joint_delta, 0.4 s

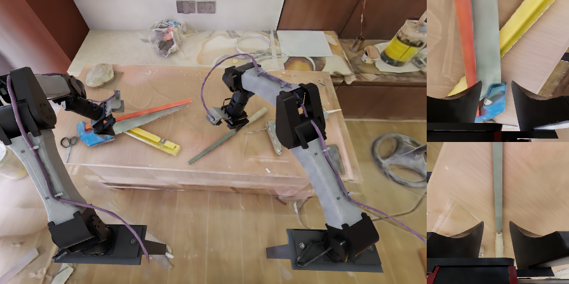R joints 27 159 137 -73 -21 -102, 435 -56 80, -23 29 -93, 79 62 -1, 52. L joints 23 141 98 -49 28 97, 426 439 74, 16 -45 -88, -95 -30 -2, 60. Camera -29 2 759, 49 2 -87, 2 -100 -1

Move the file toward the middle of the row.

R500501501499498501499 L511486516494511501501
